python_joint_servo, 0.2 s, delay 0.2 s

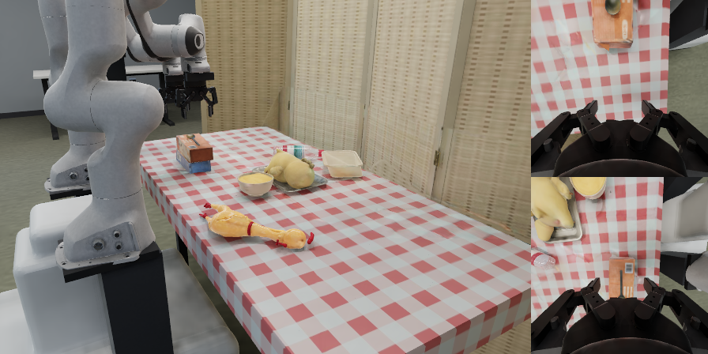R joints 52 6 -3 -124 0 130 100, 362 167 210, 0 0 -100, -99 10 0, 85. L joints 19 -4 13 -144 2 139 84, 389 490 172, -1 0 -100, -99 15 1, 85. Camera -124 -1156 501, 47 81 -35, 87 -50 -1
right.servo_j([0.903, 0.112, -0.047, -2.161, 0.005, 2.273, 1.740])
right.gripper.move(0.085)
left.servo_j([0.328, -0.078, 0.227, -2.512, 0.029, 2.433, 1.463])
left.gripper.move(0.085)

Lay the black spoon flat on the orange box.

right.servo_j([0.908, 0.121, -0.050, -2.155, 0.004, 2.274, 1.743])
